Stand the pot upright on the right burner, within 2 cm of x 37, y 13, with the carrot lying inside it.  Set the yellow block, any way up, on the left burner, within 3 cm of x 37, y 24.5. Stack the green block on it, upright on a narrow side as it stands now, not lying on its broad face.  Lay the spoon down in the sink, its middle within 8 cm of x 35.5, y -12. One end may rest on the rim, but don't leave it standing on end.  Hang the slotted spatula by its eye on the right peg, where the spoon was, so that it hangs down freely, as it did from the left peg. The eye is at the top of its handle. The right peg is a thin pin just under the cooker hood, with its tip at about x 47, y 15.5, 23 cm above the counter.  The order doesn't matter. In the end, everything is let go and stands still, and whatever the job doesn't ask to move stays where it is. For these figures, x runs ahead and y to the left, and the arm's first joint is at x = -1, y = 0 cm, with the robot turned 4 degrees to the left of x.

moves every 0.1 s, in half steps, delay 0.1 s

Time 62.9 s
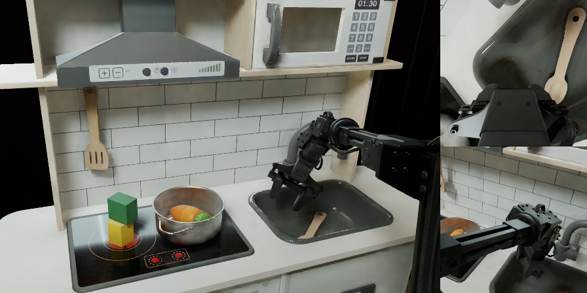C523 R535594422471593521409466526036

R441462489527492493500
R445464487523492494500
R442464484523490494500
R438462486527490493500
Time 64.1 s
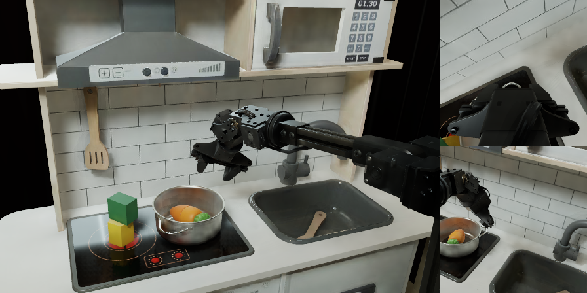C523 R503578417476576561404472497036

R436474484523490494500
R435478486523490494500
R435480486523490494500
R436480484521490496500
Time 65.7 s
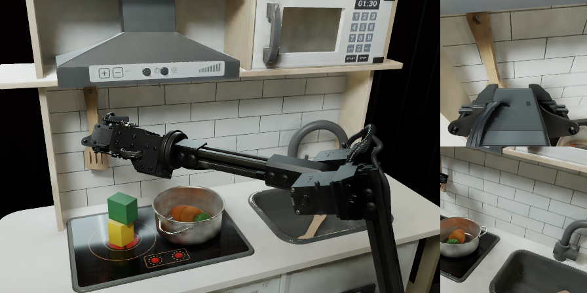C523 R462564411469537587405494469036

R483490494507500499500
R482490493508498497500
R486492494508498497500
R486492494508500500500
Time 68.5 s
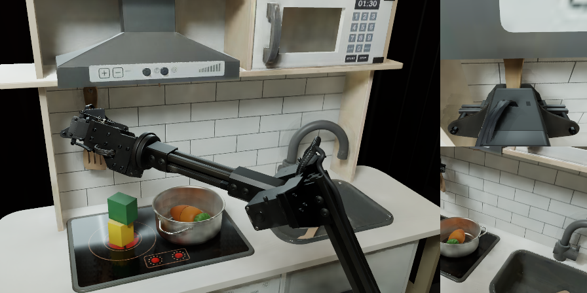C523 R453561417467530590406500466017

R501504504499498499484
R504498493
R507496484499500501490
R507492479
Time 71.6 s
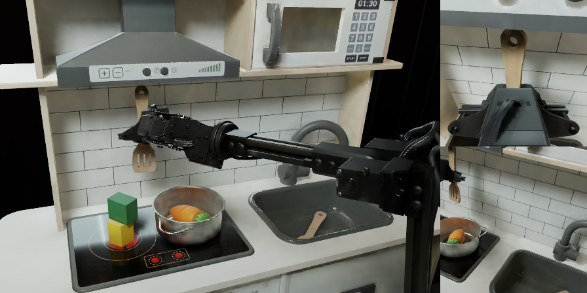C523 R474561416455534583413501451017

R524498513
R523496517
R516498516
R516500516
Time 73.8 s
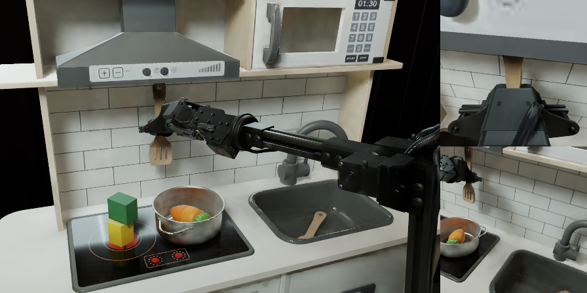C523 R480561424451534580415501447017

R499502516
R496502516
R499504516
R499506516
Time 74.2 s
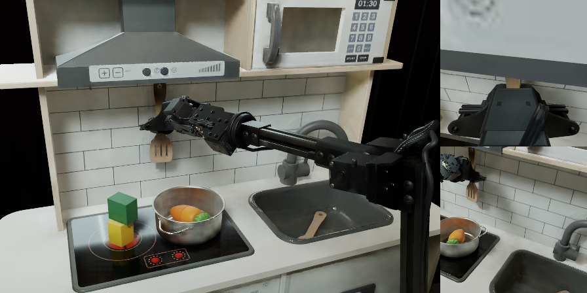C523 R480561427451534580415501448017

R499504516
R499506516499502499490
R501504510
R501504504
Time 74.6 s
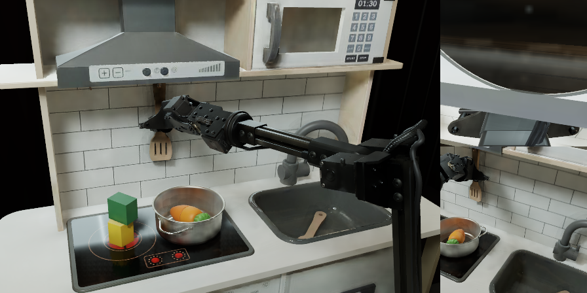C523 R479562430451534580415501448017

hold
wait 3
R501500499499502499514
R501500499500500500514
R501500499500500500511
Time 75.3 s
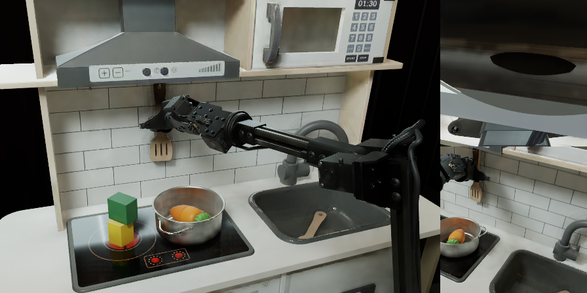C523 R479562430452534580415501448024

hold
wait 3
R504494484
R510490467503498503500
R517488455
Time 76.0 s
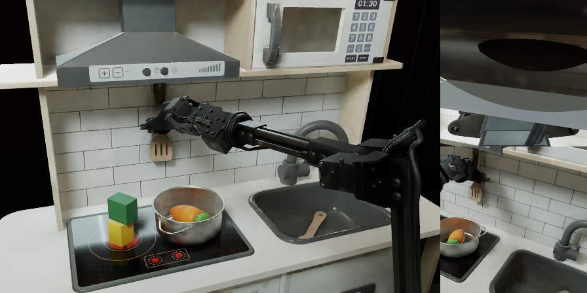C523 R480563429452535581414500449030

R527478451
R516480465
R514482469501498501521
R516486467500498500521
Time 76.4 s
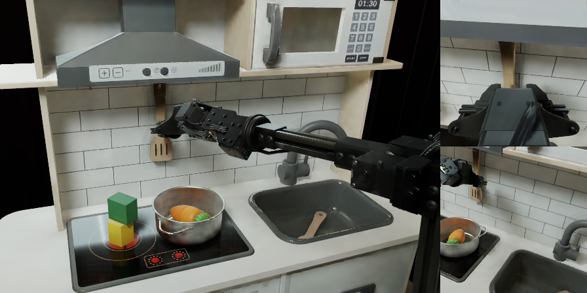C523 R486562423453535581414500449035

R518484467501498501511
R514486472
R509488480
R506490483
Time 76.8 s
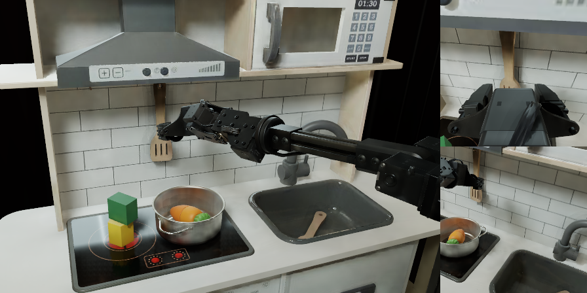C523 R489560418452534581414500449050

R509492483
R507492482
R509492483
R507492482
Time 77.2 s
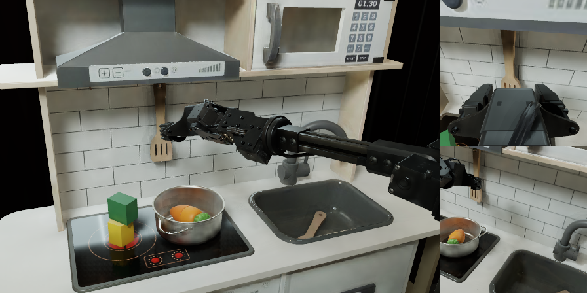C523 R490559415451534580414499448050

R506494486
R503492492
R503498494
R501498496
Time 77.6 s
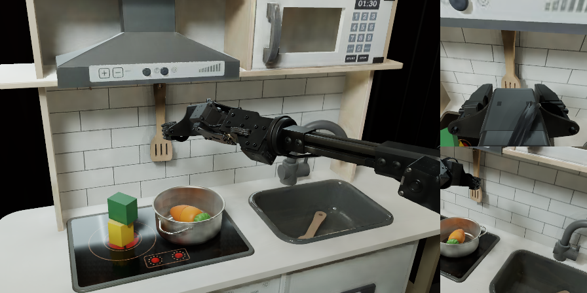C523 R491558414451534580414499448050

R501498496
R500498497
R499498496
R500498497
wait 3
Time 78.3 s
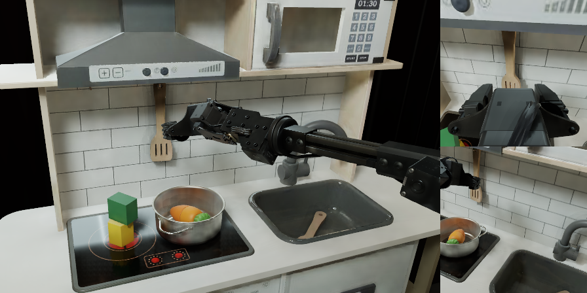C523 R491558414451534581414499448050

hold
hold
hold
hold
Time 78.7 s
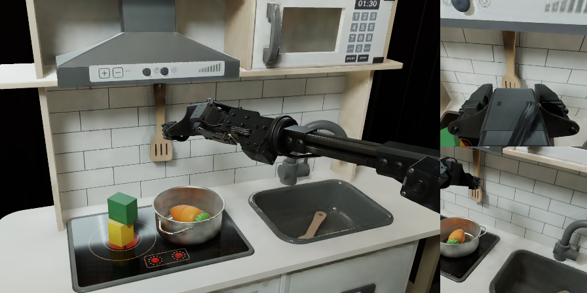C523 R491558414451534581414499448050

hold
hold
hold
hold
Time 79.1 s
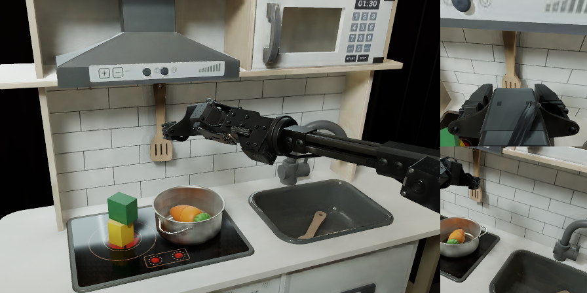C523 R491558414451534580414499448050

hold
hold
hold
hold
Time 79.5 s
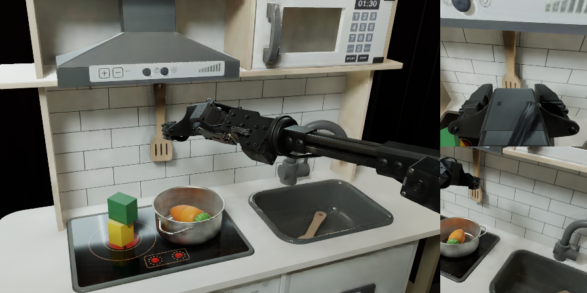C523 R491558414451534580414499448050

done
